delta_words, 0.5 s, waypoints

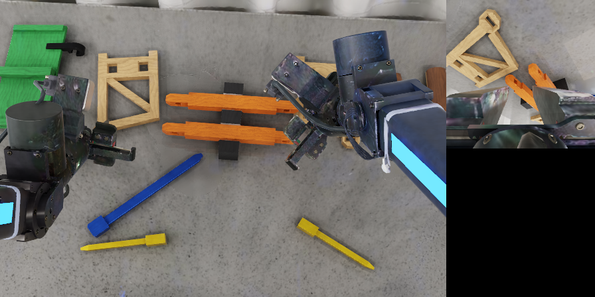R 117 760 328, -31 88 35, -64 7 -76, 35. L -190 770 323, 15 70 70, -98 0 21, 36. Camera 834, 0 94 35, 100 0 0

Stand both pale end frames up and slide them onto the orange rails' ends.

R right 35 down 6 away 17 tipaway 7 cw 23 tipleft 5 open 1 L down 20 away 47 ccw 16 close 1
